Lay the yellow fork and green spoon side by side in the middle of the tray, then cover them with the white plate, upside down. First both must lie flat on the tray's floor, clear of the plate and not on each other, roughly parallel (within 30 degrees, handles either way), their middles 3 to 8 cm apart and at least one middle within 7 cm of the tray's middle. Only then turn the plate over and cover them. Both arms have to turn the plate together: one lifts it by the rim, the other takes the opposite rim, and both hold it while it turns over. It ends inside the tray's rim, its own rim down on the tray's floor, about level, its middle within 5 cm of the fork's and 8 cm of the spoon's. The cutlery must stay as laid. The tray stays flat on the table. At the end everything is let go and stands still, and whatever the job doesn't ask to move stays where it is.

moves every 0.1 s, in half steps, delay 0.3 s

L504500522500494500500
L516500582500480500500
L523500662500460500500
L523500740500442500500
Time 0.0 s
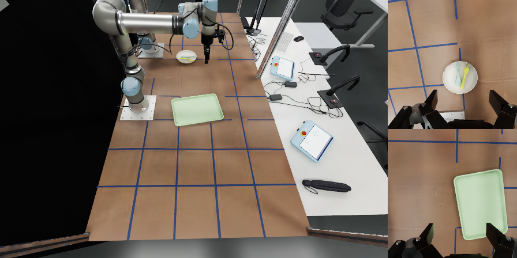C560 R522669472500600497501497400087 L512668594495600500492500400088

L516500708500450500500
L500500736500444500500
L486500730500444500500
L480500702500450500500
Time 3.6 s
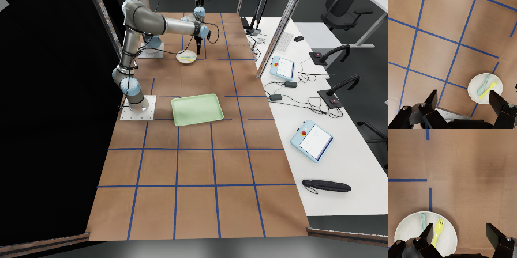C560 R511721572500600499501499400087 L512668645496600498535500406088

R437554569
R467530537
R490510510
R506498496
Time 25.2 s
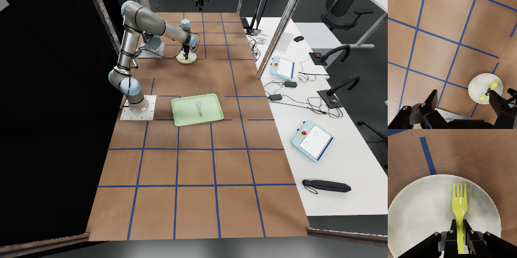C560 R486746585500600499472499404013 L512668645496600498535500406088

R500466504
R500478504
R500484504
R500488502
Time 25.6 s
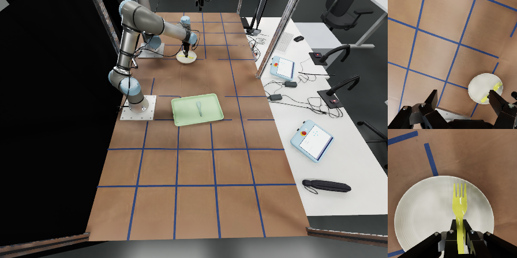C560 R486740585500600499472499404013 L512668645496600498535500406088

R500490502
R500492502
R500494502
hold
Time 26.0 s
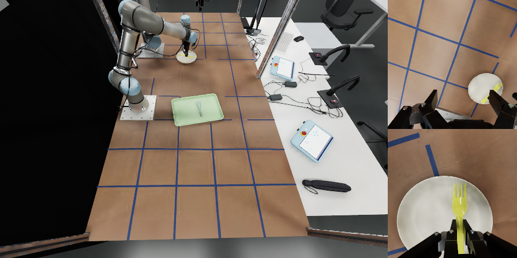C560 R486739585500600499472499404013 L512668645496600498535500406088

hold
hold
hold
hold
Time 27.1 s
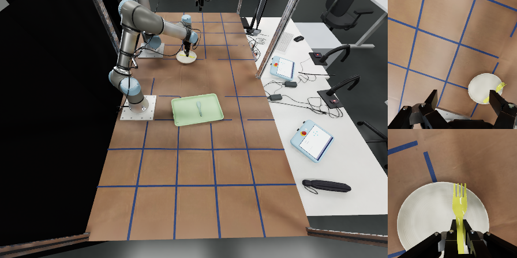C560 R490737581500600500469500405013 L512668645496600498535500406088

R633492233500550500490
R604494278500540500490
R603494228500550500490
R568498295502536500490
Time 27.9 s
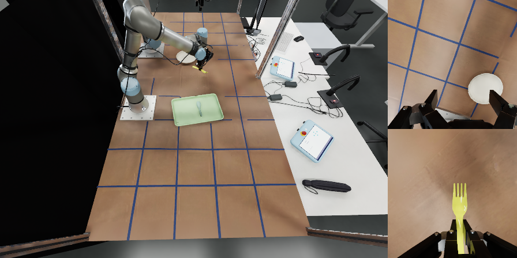C560 R519735528500600499439500421013 L512668645496600498535500406088

R507502254500546502490
R485504224500554500490
R480504300500540500490
R460506277500546500490
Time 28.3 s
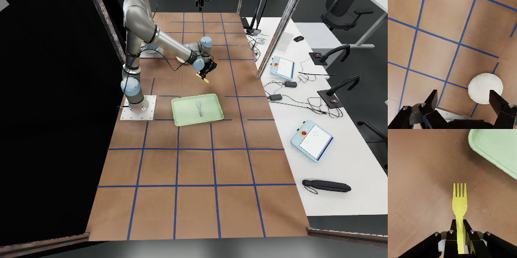C560 R524735499500600500425500433013 L512668645496600498535500406088

R438510265500550500490
R417512254500556500490
R428512307502544500490
R421512323502544500490
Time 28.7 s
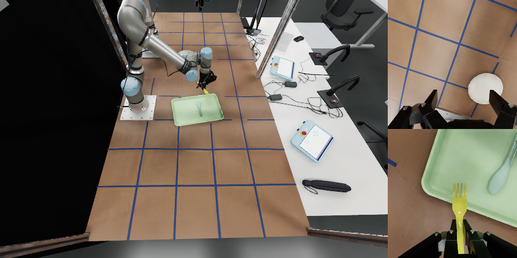C560 R522736470500600500414500449013 L512668645496600498535500406088

R421512349502538500490
R424512371500534500490
R438510401500528500490
R457508437500518500490
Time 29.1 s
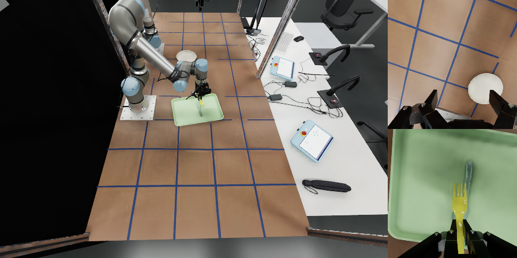C560 R513737444500600500405500468013 L512668645496600498535500406088

R473506462500512500490
R486504480
R492502490
R496502496
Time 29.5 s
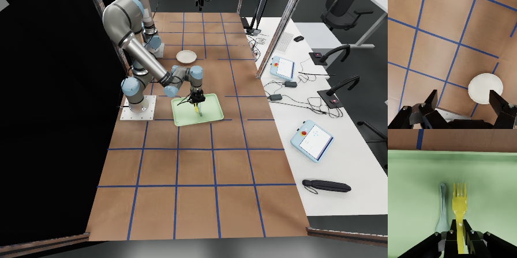C560 R506738431500600500402500480013 L512668645496600498535500406088

R496502498
hold
hold
hold
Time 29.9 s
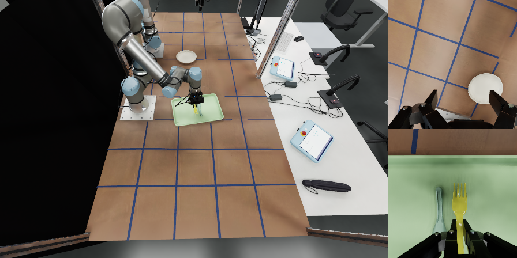C560 R505738430500600500402500482013 L512668645496600498535500406088

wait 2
R502512502
R502524502
R500536502
R500534504
R500538502
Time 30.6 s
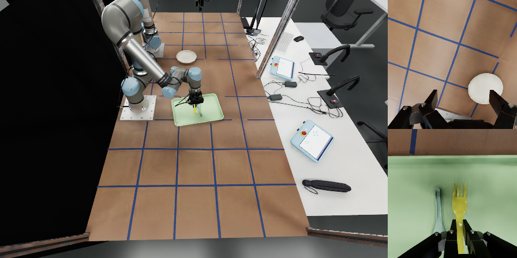C560 R504738429500600500402500482013 L512668645496600498535500406088

R500540502
R500542502
R498538502
R498532502
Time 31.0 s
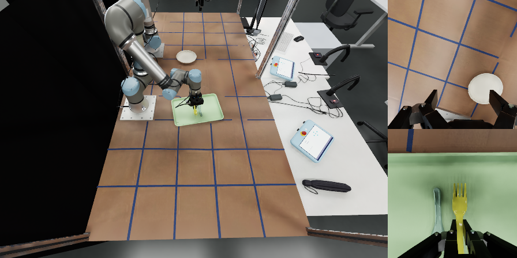C560 R505742430500600500402500482013 L512668645496600498535500406088

R498522502500500500514
R500514502500500500513
R500508502500500500513
R500506502500498500513
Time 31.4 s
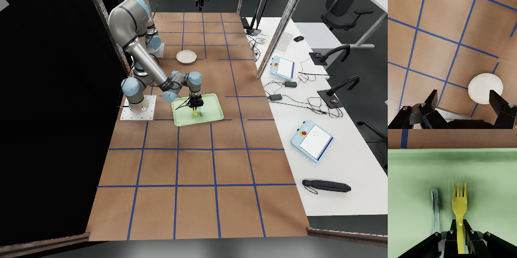C560 R504747430500600500402500482013 L512668645496600498535500406088

R500504502500498500513
hold
hold
hold
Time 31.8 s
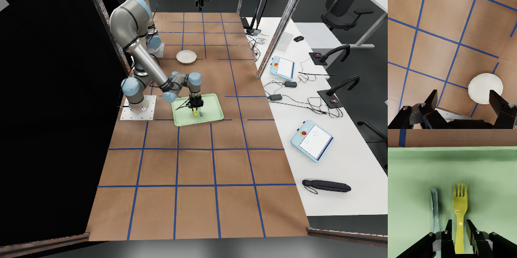C560 R505748430500600500402500482027 L512668645496600498535500406088

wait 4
R500488500
R500476500
R500464500
R502454498
R502450498
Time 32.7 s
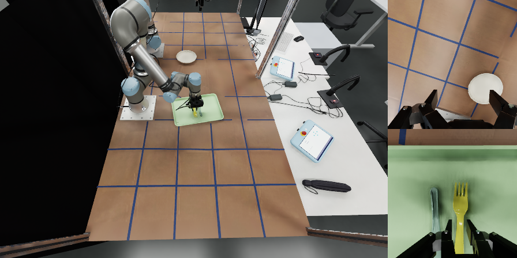C560 R504748430500600500402500481027 L512668645496600498535500406088

R502448498
R502448498
R502460498
R502472498
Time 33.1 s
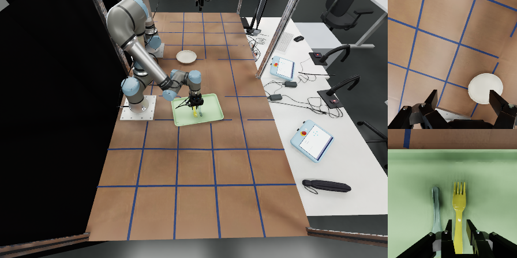C560 R504744430500600500402500481027 L512668645496600498535500406088

R502482498
R502490498
R502494498
hold
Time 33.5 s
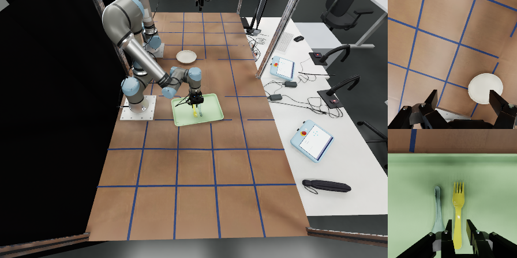C560 R504739430500600500402500481027 L512668645496600498535500406088

hold
hold
hold
hold
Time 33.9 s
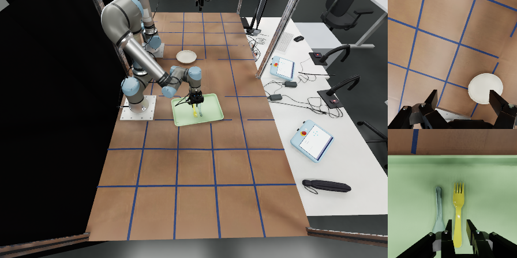C560 R504737430500600500402500481027 L512668645496600498535500406088

L500512498498502500500
L498544492490508502500
L492594484480518504500
L483648472468528507500
L469696459456538507500
L453732441446546503500
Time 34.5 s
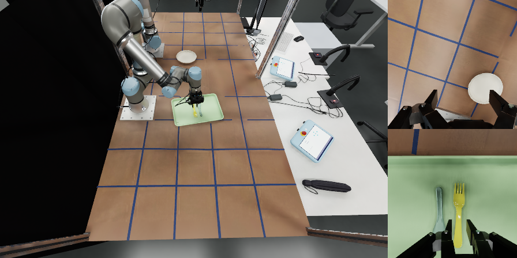C560 R505738430501600500402501481027 L512669645495600497534499406088

L435750423436550499500
L445696435448538497500
L433692421446536493500
L424680409446534487500
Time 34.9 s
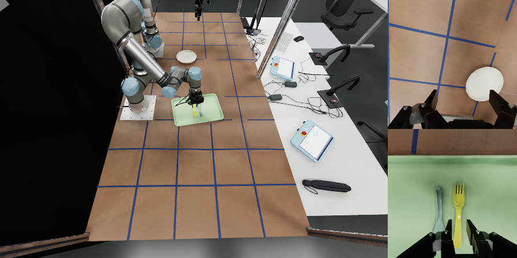C560 R505738430500600500402500481027 L509691641491598482520484403088

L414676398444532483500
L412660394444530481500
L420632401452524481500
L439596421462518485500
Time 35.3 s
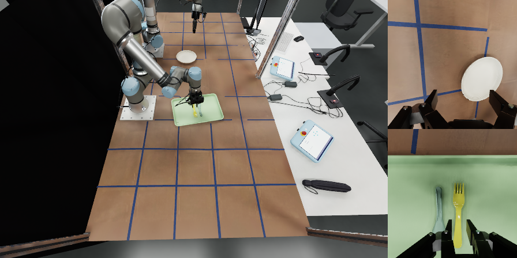C560 R505738430500600500402500481027 L501715631488591461503461408088

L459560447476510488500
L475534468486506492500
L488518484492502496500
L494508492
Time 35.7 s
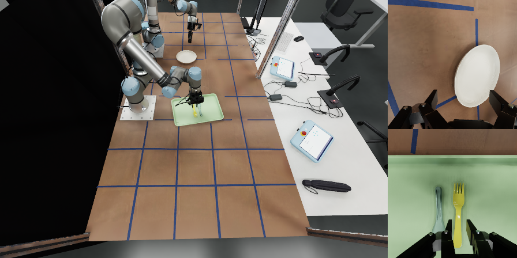C560 R504738430500600500402500481027 L492732620489582444490443418088

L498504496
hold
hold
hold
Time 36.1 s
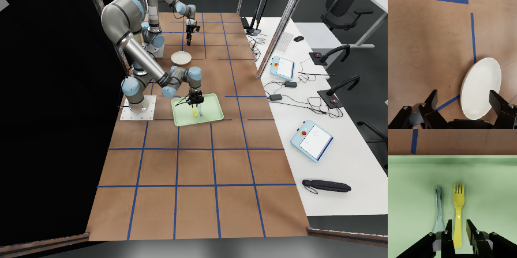C560 R504738430500600500402500481027 L489735617490580441488440421088

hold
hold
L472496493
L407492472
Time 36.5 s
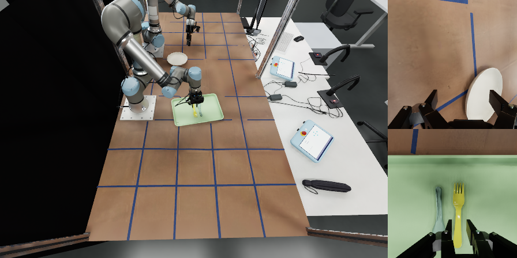C560 R504738430500600500402500481027 L489735617491580440488439421088

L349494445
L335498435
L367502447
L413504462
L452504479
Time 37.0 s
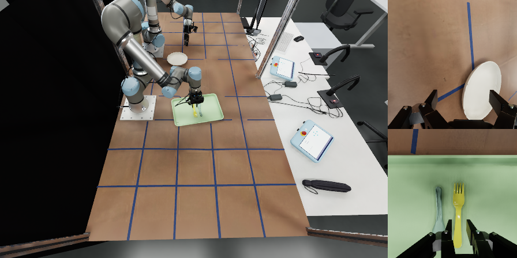C560 R504738430500600500402500481027 L481735614491580440488439421088

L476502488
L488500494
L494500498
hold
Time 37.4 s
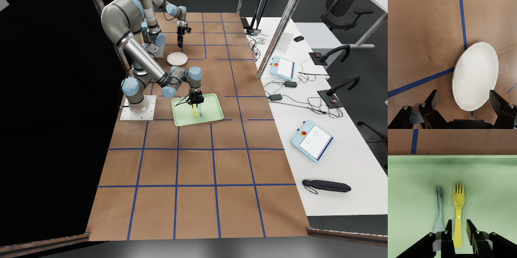C560 R504738430500600500402500481027 L468735609491580440488439421088

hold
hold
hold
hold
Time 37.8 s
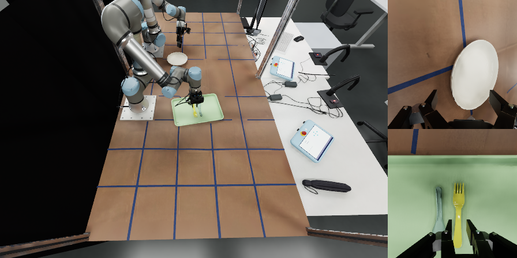C560 R505738430500600500402500481027 L467735608491580440488439421088

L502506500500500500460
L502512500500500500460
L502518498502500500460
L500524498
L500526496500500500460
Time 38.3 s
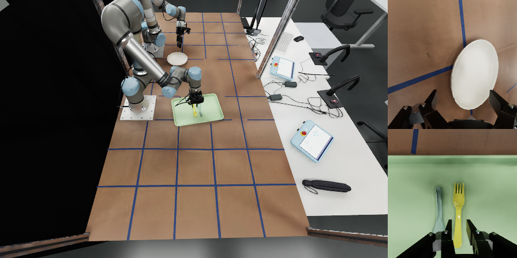C560 R505738430500600500402500481027 L467735608490580440488439421088

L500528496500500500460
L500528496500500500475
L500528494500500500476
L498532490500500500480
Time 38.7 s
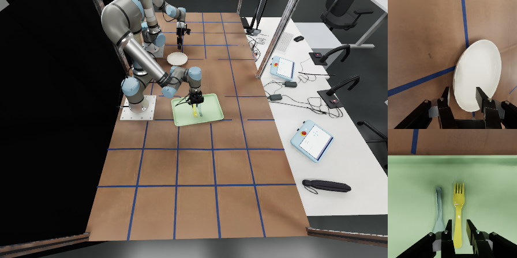C560 R505738430500600500402500481027 L467738608491580441488440421048

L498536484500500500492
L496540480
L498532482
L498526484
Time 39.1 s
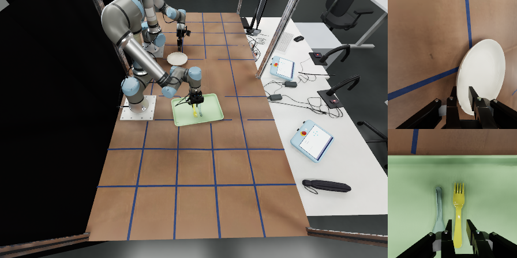C560 R505738430500600500402500481027 L467741607490580441487440421023

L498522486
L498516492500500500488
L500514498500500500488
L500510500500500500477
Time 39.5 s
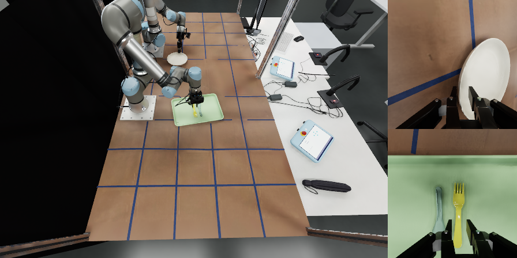C560 R505738430500600500402500481027 L466745606490580441487440421023

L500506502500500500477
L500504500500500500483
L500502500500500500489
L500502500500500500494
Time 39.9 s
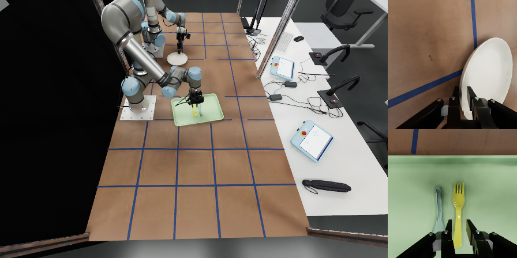C560 R505738430500600500402500481027 L466747605490580441487440421014

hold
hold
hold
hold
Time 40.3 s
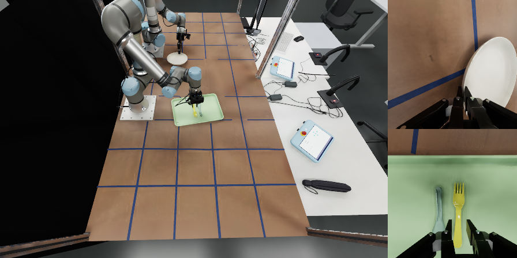C560 R505738430500600500402500481027 L466747605490580441487440421005

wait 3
L500494502
L500486504
L500474504
L502464504
L502456502
L502452502
L500450502
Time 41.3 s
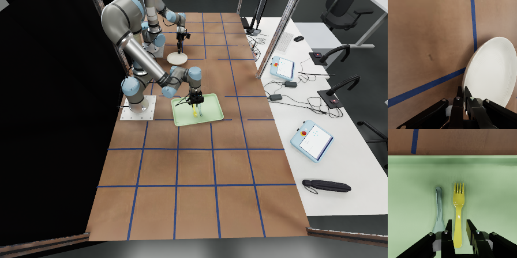C560 R505738430500600500402500481027 L466746605490580441488440421005

L500450502
L500452502
L500464502
L500474500
